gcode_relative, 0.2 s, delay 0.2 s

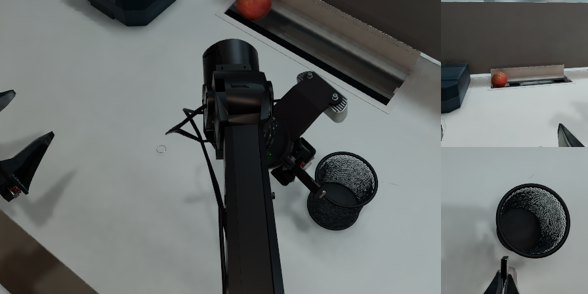R 439 -42 156, 50 -30 -81, -31 -94 16, 6. L 248 276 191, 99 -14 7, -14 -99 -3, 88. Camera 114 -160 761, 39 31 -87, 62 -79 0

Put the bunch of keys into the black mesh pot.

T1 G91 G1 X10.9 Y-13.4 Z6.7 A-1.7 B0.0 C1.5 S0.0
